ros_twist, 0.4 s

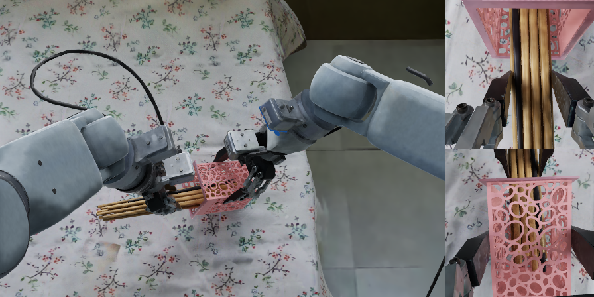R 491 6 86, -11 64 -76, 98 17 0, 70. L 478 87 75, 4 -32 -95, -99 -16 1, 37. Camera 95 59 1132, 40 -6 -91, -14 -99 0

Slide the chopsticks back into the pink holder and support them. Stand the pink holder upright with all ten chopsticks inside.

right_twist: {linear: {x: 0.022, y: 0.010, z: 0.011}, angular: {x: 0.60, y: 0.08, z: -0.22}}
right_gripper: {position: 0.030}
left_twist: {linear: {x: 0.037, y: 0.016, z: 0.058}, angular: {x: 0.34, y: 0.05, z: -0.20}}
left_gripper: {position: 0.000}
